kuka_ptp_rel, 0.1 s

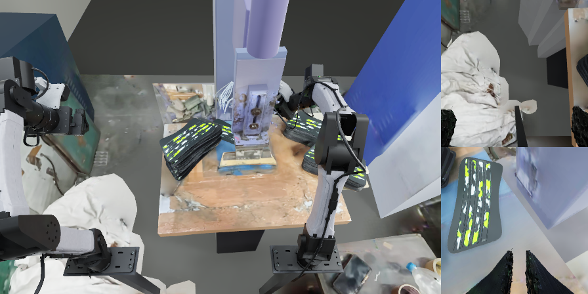R joints -6 124 106 -52 -41 -60, 499 -248 124, 33 63 -71, 88 -47 -1, 14. L joints 13 77 99 -85 6 10, 274 359 300, 46 0 -89, 3 -100 1, 94. Camera -176 -43 853, 57 -1 -82, -1 -100 0

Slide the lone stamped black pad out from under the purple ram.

R: PTP_REL {A1 0.60, A2 2.18, A3 2.16, A4 -0.83, A5 -0.49, A6 -1.28}
R: GRIP(11.9)
